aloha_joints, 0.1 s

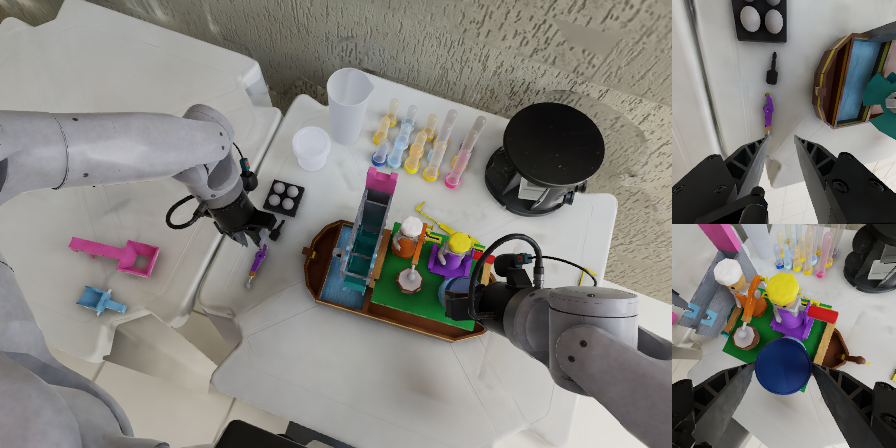R joints -14 -20 -13 -130 117 32 -38, 328 -114 213, 30 33 -89, 41 -89 -20, 60. L joints 0 -33 42 -89 -140 49 20, 323 257 97, -18 -24 -95, 3 -97 24, 30. Camera 100 12 897, 37 13 -92, 34 -94 0
[0.001, -0.578, 0.736, -1.549, -2.441, 0.847, 0.350, 0.36, -0.243, -0.340, -0.220, -2.273, 2.043, 0.555, -0.669, 0.72]

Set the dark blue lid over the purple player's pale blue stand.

[-0.005, -0.660, 0.814, -1.536, -2.475, 0.773, 0.400, 0.35, -0.218, -0.435, -0.209, -2.251, 2.171, 0.565, -0.827, 0.22]
